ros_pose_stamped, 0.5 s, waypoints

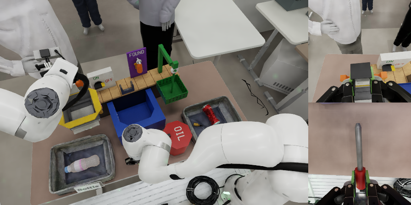R 269 50 54, -6 0 -100, 10 -100 0, 20. L 589 255 411, 77 9 -63, 11 -99 0, 28. Camera 53 45 988, 48 -15 -86, -29 -96 0
right_pose: {position: {x: 0.2686, y: 0.0496, z: 0.0542}, orientation: {x: -0.998, y: -0.050, z: 0.029, w: 0.000}}
right_gripper: {position: 0.0204}
left_pose: {position: {x: 0.5891, y: 0.2548, z: 0.4114}, orientation: {x: -0.901, y: -0.051, z: -0.430, w: 0.023}}
left_gripper: {position: 0.0276}

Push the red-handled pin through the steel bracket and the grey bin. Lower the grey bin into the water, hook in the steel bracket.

right_pose: {position: {x: 0.2862, y: 0.0014, z: 0.1539}, orientation: {x: -0.990, y: -0.134, z: -0.025, w: 0.019}}
right_gripper: {position: 0.0000}
left_pose: {position: {x: 0.5902, y: 0.2552, z: 0.4383}, orientation: {x: -0.921, y: -0.049, z: -0.387, w: 0.019}}
left_gripper: {position: 0.0000}
